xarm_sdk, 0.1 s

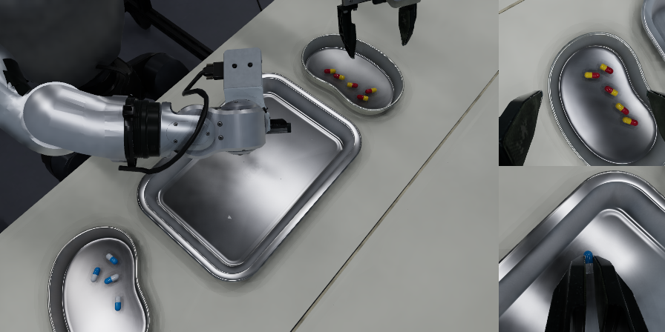R 262 91 31, -35 54 -76, 77 64 10, 6. L 351 278 83, 49 -32 -81, -53 -84 1, 81. Camera 483 -172 549, -29 33 -90, 77 64 -1
right.set_servo_cartesian([262.0, 90.6, 31.4, 172.5, -39.5, 134.5])
right.set_gripper_position(65)
left.set_servo_cartesian([351.1, 278.3, 82.8, 179.5, -35.6, -32.0])
left.set_gripper_position(842)

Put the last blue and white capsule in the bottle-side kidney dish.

right.set_servo_cartesian([260.8, 90.5, 42.4, 173.0, -39.9, 134.1])
right.set_gripper_position(0)
left.set_servo_cartesian([350.9, 277.7, 85.6, 179.2, -36.2, -31.8])
left.set_gripper_position(848)
